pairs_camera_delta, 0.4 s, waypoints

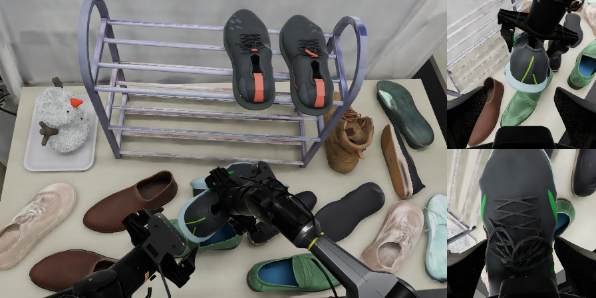R -1 124 873, -34 16 93, 51 86 4, 95. L -99 171 760, 38 -25 89, 67 74 -8, 99. Camera 1046, 9 -44 -90

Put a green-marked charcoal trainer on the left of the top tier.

R: position x=-21 y=-2 z=-8 rotation rx=+2.6 ry=-2.3 rz=+0.0 grip=-41 | L: position x=+1 y=+4 z=+7 rotation rx=+3.1 ry=-3.5 rz=+4.2 grip=+1
